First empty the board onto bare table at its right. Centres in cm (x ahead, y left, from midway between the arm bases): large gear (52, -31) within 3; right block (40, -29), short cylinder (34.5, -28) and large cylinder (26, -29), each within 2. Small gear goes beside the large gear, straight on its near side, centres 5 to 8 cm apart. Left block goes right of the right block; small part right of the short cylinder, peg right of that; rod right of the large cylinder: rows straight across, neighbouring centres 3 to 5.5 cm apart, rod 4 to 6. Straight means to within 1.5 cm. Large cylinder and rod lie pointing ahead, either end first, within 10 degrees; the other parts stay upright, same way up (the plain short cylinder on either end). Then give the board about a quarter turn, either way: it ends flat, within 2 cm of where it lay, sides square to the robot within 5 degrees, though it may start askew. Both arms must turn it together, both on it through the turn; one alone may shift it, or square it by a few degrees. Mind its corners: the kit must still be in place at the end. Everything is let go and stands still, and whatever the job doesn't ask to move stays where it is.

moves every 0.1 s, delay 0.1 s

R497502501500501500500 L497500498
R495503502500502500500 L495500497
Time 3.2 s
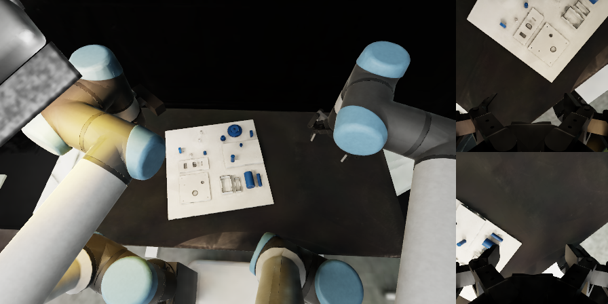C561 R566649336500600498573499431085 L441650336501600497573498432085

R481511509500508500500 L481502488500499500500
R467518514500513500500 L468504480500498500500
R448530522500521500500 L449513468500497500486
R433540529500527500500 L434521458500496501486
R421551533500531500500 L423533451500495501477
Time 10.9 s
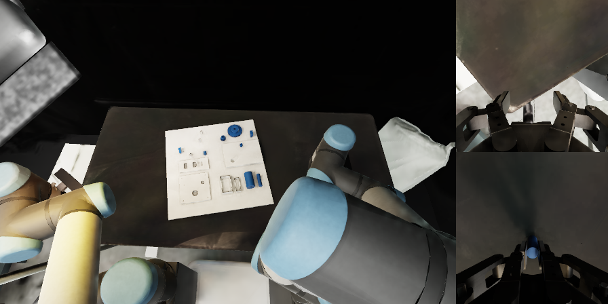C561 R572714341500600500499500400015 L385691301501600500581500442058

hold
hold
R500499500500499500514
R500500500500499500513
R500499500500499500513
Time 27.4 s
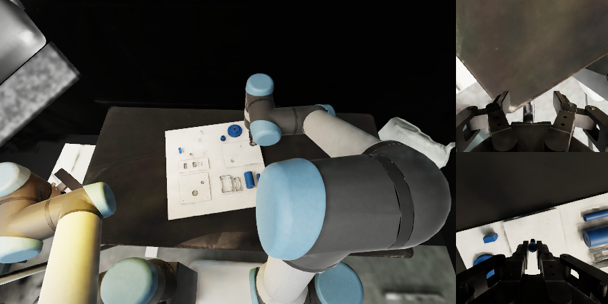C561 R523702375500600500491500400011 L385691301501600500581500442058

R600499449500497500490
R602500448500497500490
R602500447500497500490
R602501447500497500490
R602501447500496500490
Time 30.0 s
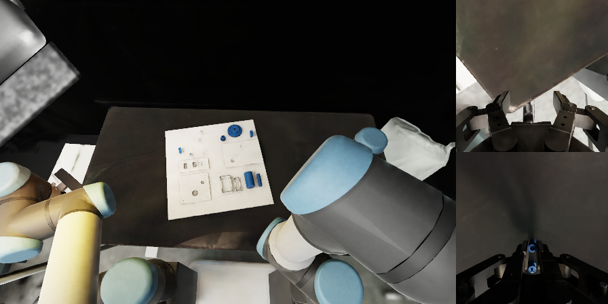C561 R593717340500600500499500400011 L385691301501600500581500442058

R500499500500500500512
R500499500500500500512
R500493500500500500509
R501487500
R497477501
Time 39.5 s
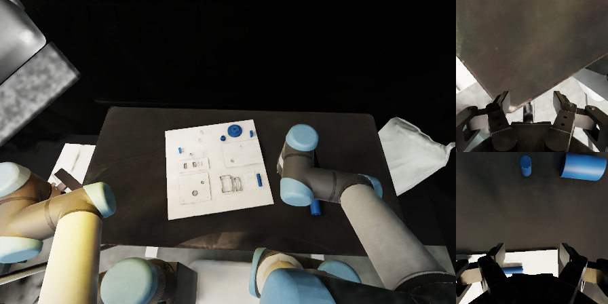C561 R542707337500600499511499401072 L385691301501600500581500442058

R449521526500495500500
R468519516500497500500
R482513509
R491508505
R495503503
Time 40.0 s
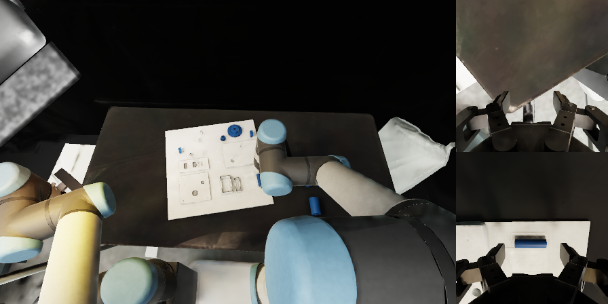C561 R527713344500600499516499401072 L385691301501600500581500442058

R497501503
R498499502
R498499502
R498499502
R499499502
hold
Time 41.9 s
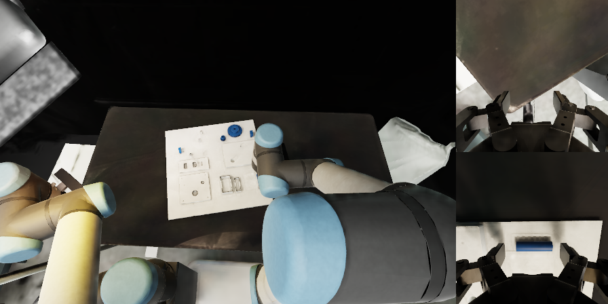C561 R526719345500600500515500401072 L385691301501600500581500442058

R501503498500501500460
R501501498500501500460
R501500498
R501500498499500500460
R501500498499500500460
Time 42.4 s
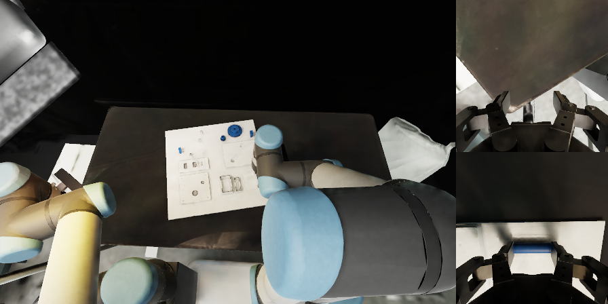C561 R526720345500600500515501401048 L385691301501600500581500442058

R501500497499500500460
R501500498499500500460
R501500498500500500460
hold
hold
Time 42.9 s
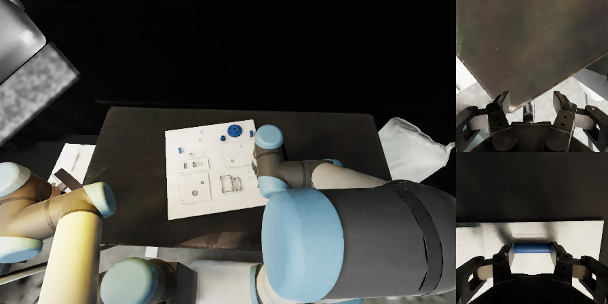C561 R526720345500600500515500401047 L385691301501600500581500442058

R501494499
R501487500
R504474498
R507462497
R524458491500502500490
R541457484500503500490
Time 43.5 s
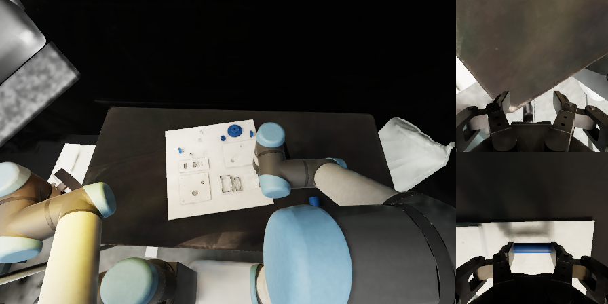C561 R527715344500600500515500401047 L385691301501600500581500442058

R563467474500505500490
R581478466500506500490
R594488459500507500490
R601495455500507500490
R604499453500508500490
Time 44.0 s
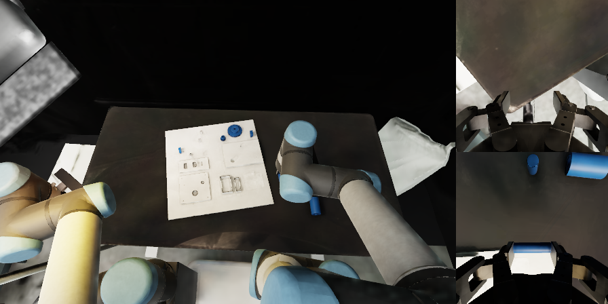C561 R547705336500600500510500400047 L385691301501600500581500442058

R605502452500508500490
R597510456500507500490
R588517459500506500490
R566527469500505500490
R547534477500503500490
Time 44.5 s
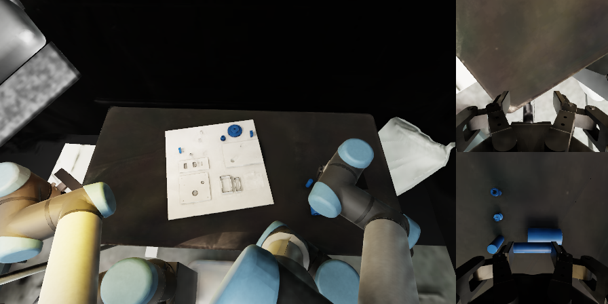C561 R577707324500600500502500400047 L385691301501600500581500442058

R529538486
R516539492
R508534496
R503528498
R501519499
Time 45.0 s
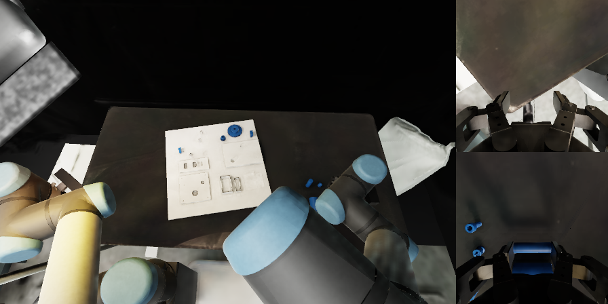C561 R587717319500600500500500400047 L385691301501600500581500442058

R500512499
R500507499
R500504499
R500502500
hold
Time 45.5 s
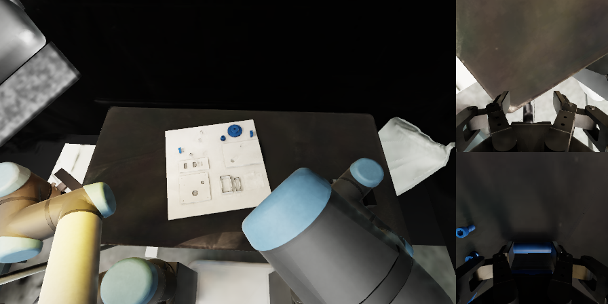C561 R587721319500600500500500400047 L385691301501600500581500442058

hold
hold
hold
R500501500
hold
R500501500500501500515
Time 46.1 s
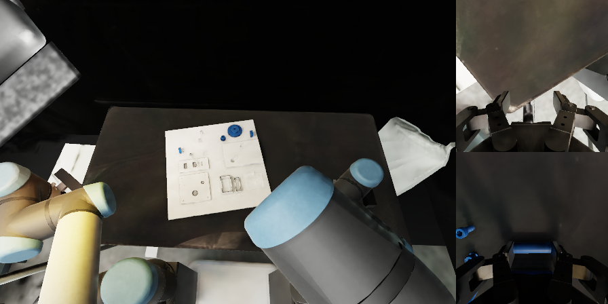C561 R587721319500600500500500400047 L385691301501600500581500442058

R500501500500501500515
R500500500500500500515
R500499500500500500515
R500492500500500500515
R500486500
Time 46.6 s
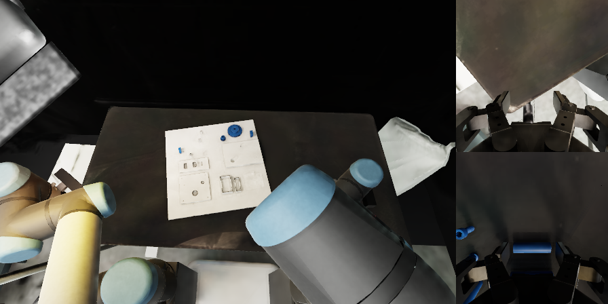C561 R587721319500600500499500400061 L385691301501600500581500442058

R499472501
R498460503
R487454514
R477452525
R457461544500501499500
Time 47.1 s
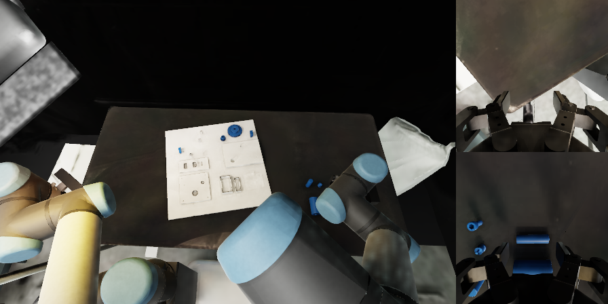C561 R586713320499600500499500400062 L385691301501600500581500442058

R441472559
R428482573500502500492
R418490581500503500492
R413495586500503500490
R410497589500503500490
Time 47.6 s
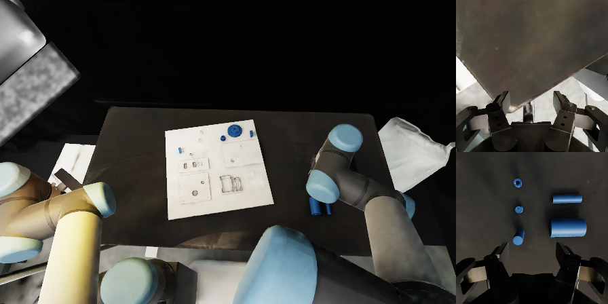C561 R569705337500600500498500400059 L385691301501600500581500442058

R408499590500503500495
R407499591
R406500591501503500500
R406500591
R406500590501503500500
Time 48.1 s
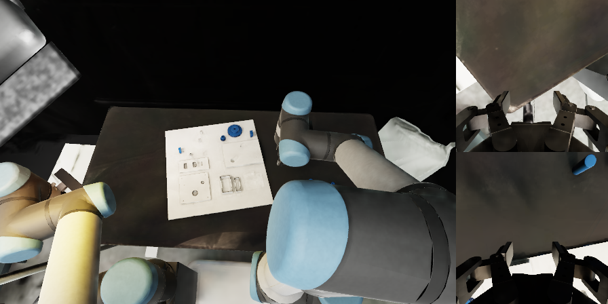C561 R542705364500600499494499400052 L385691301501600500581500442058

R406500590
R410504586500503500500
R414508582
R429513567
R443517554
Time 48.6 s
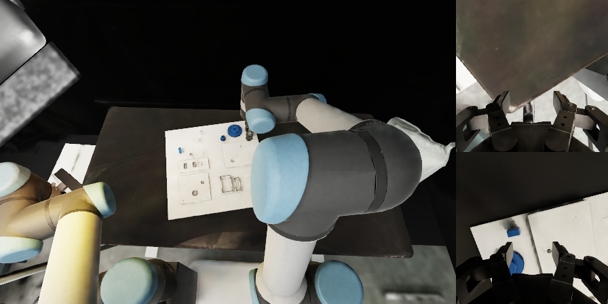C561 R515706390500600500492500400052 L385691301501600500581500442058

R462517535
R477516522
R487511512
R493507506
R496503504
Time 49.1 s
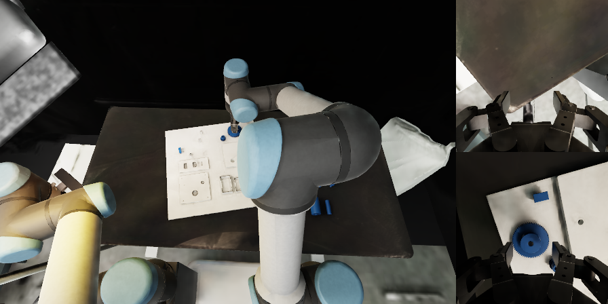C561 R504710401500600500491500400052 L385691301501600500581500442058

R498501503
R499500502
R499500502
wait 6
R500503499
R500506499
R500511499
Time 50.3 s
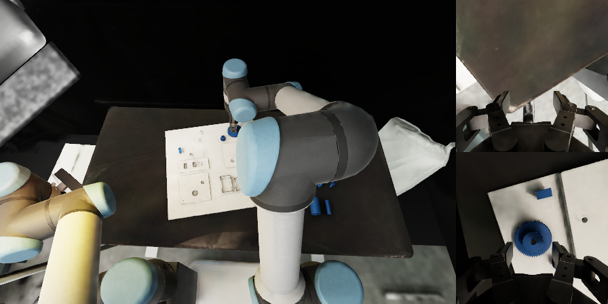C561 R503711402500600500491500400052 L385691301501600500581500442058

R501515498
R501518498
R501518498
R501516498
R501513498
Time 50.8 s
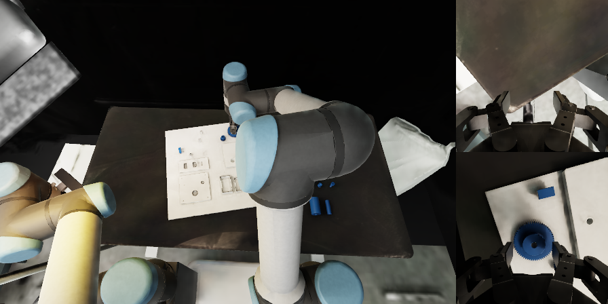C561 R503715402500600500491500400052 L385691301501600500581500442058

R501508497499501500460
R501504497499501500460
R501502497499501500460
R501501498
R501501498500500500460
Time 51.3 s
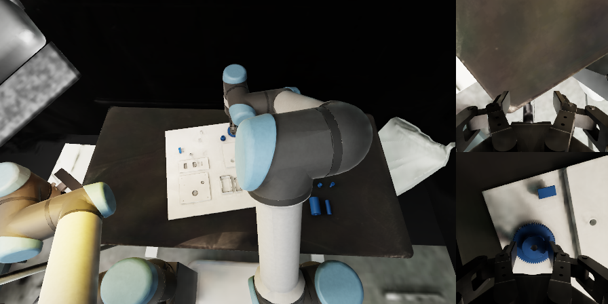C561 R503717402500600500491500400036 L385691301501600500581500442058

R501501497500500500469
R501501497500500500469
R501501497500500500469
R501500497
R501500497
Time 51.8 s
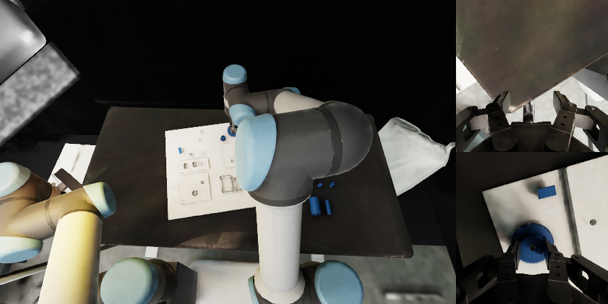C561 R503717402500600501490501400031 L385691301501600500581500442058

R501500497
R501494497
R501488497
R505475497
R509463497
R528459494
R546458491500499500490
